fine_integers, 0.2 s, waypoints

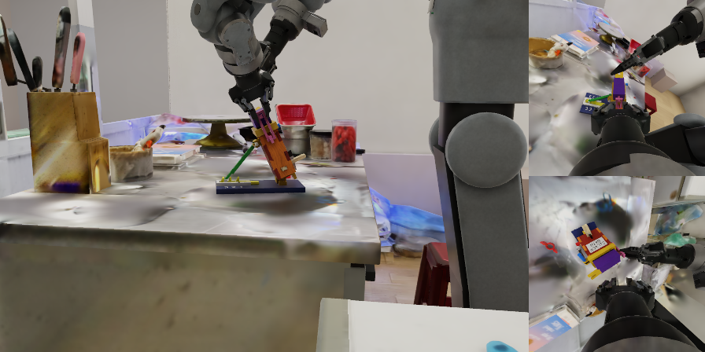R 499 -2 226, 45 42 -79, 7 86 50, 29. L 446 41 171, -7 -77 -63, -86 -27 43, 19. Camera 256 1110 236, 17 -97 -18, -99 -17 0
49936,-198,22572,2622,26080,6728,2887,44591,4126,17070,19690,-11775,4724,1934

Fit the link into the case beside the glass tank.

49946,-206,22591,2628,26084,6723,2960,44732,3998,17094,19889,-12140,4289,0
